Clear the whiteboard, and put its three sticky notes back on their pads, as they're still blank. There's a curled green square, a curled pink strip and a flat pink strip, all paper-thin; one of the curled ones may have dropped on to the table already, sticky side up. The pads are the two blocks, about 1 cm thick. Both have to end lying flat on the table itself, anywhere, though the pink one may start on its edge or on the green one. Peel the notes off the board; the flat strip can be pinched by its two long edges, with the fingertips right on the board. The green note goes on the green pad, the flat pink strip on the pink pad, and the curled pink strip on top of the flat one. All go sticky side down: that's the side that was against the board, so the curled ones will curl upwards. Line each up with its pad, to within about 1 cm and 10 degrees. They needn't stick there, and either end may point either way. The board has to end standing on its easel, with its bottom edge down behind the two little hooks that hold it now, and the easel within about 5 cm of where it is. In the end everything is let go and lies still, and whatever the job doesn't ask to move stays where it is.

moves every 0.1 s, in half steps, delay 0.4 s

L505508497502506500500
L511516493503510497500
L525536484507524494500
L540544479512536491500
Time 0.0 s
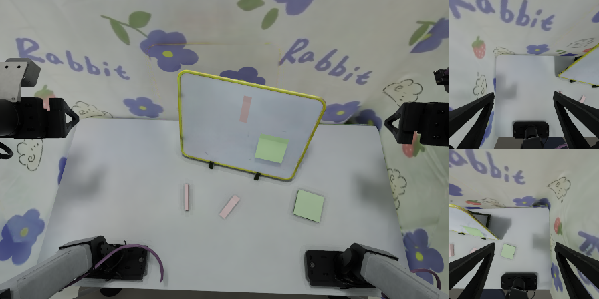C570 R591603300501588548600502495090 L414604304501589545600499500090

L550550475516546488500
L554550478520552487500
L557552481523556485500
L560554483523558485500
L562552484525560484500
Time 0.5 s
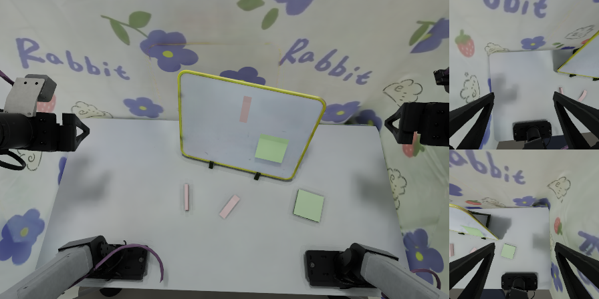C570 R591603300501588548600502495090 L417612300508589544599496490090

L562550484525562484500
L562550482527560484500
L563550480527560484500
L565550477527560484500
L563548478527560482500
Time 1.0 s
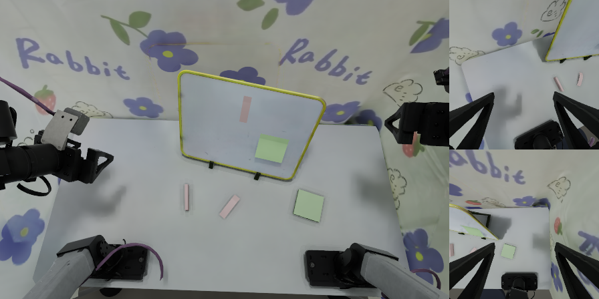C570 R591603300501588548600502495090 L426627294529585544591489460090

L562548476527560482500
L564550476527560482500
L564552474526560480500
L564552474524560480500
L563552472526560480500
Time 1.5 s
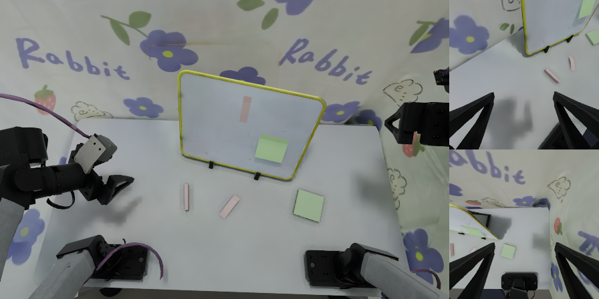C570 R591603300501588548600502495090 L436641289550578538572487432090

L563550472526558480500
L563552472526558478500
L560548474524554478500
L546528484522540481500
L541518491521528483500
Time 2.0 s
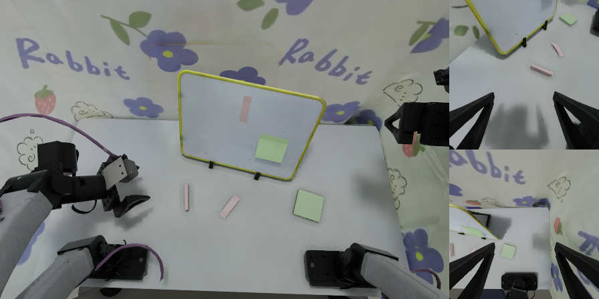C570 R591603300501588548600502495090 L445656283567570524543489411090

L540512495517520484500
L541516491511518485500
L537514492505514487500
L532508495503510487500
L523500495501506487500
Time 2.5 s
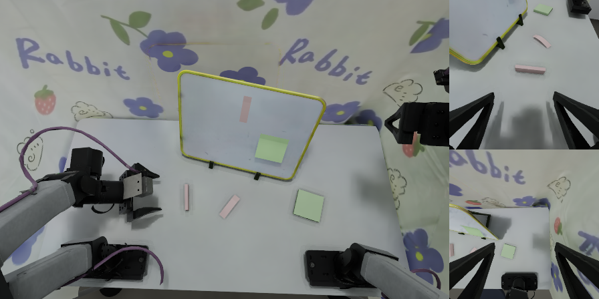C570 R591603300501588548600502495090 L453666279576564511517496401090

L521498493497502488500
L523498491495502489500
L526502488493502489500
L526504488492500490500
L524504489492500490500
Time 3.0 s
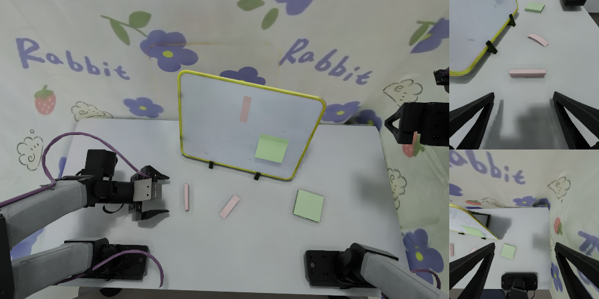C570 R591603300501588548600502495090 L458670279578562508508502400090

L519500492492500490500
L513496493494500491500
L510494490494500491500
L510492488492500492500
L509492484492502492500
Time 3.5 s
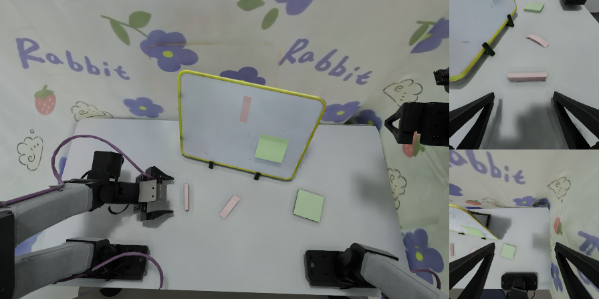C570 R591603300501588548600502495090 L461672278579561507507503400090

L509492484492502492500
L509494486492502493500
L508496488492502493500
L504498491495500497500
L501498494
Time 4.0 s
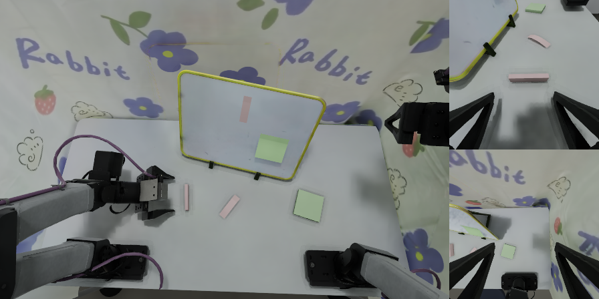C570 R591603300501588548600502495090 L462672279579560508508503400090

L499500496
hold
hold
hold
hold
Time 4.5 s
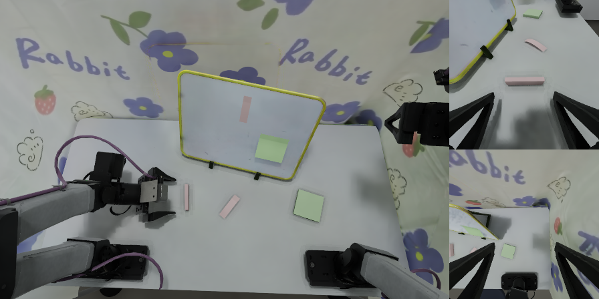C570 R591603300501588548600502495090 L463672277581558506507499400090

hold
hold
hold
L508506500
L518512498
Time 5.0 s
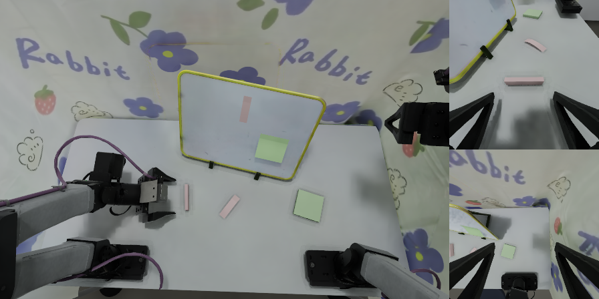C570 R591603300501588548600502495090 L463672277581558506507499400090

L526518498
L526520505
L521520514
L516518519505494503500
L511514520507494503500
L509514521507494503500
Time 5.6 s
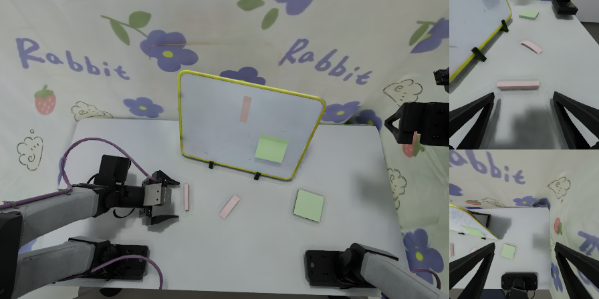C570 R591603300501588548600502495090 L466673275582557502505497400090

L511516520505496505500
L510516518505496505500
L506514517505496505500
L502510520507496505500
L500510516505496505500
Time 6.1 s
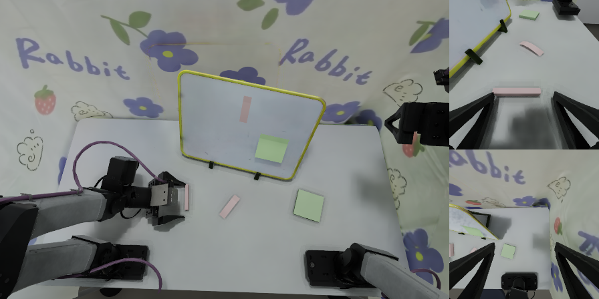C570 R591603300501588548600502495090 L469675275582557503505497400090

L499510515505496505500
L497508513505496503500
L497508513505498503500
L496508511505498505500
L496508509505498505500
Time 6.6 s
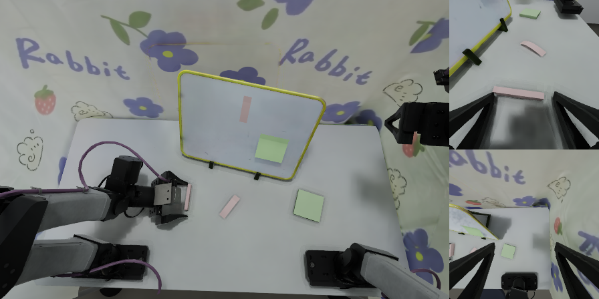C570 R591603300501588548600502495090 L471676276582557503506497400090

L498506511505498503500
L498504509
L499504504
hold
hold
